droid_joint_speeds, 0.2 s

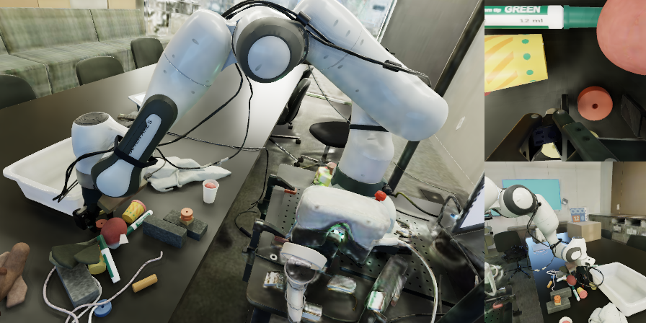R joints 24 61 -7 -90 5 155 24, 650 200 15, 10 -2 -100, 16 99 0, 54. Camera 181 675 644, 16 -84 -52, -95 -28 16

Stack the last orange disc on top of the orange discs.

[-0.01, 0.01, 0.01, 0.01, -0.01, 0.00, 0.00, 0.36]
